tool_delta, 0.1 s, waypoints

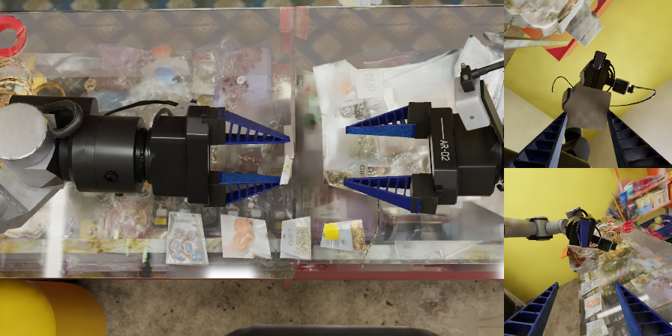R 89 681 180, -99 11 7, 11 44 89, 77. L 6 682 175, 100 7 1, 5 -73 68, 53. Camera 893, -4 97 24, 100 4 0

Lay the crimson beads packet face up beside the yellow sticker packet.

R503499504501504500501 L500503505497498500484
